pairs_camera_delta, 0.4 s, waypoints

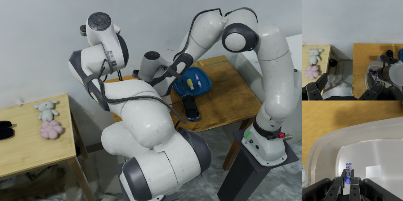R -64 19 1454, -18 63 75, 98 6 19, 13. L -208 -164 1118, -15 19 97, 95 -25 19, 87. Camera 1164, 0 -64 -77

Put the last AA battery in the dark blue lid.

R: position x=+57 y=-72 z=-60 rotation rx=-0.6 ry=-0.2 rz=-4.1 grip=-12 | L: grip=+1
